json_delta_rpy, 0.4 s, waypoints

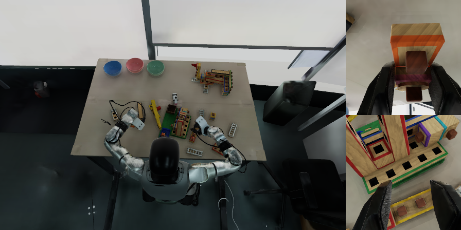R 319 -146 87, 49 61 -62, 76 -65 -4, 42. L 340 258 58, 17 28 -94, -89 46 -2, 31. Camera -180 -18 1139, 48 0 -88, 4 -100 2

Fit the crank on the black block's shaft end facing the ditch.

{"right": {"position": {"x": -8.2, "y": 11.6, "z": 21.3}, "rotation": {"roll": 11.3, "pitch": -8.0, "yaw": 8.1}, "grip": 0.49}, "left": {"position": {"x": 2.1, "y": -82.0, "z": 30.1}, "rotation": {"roll": -25.3, "pitch": 10.6, "yaw": 2.1}, "grip": 0.00}}
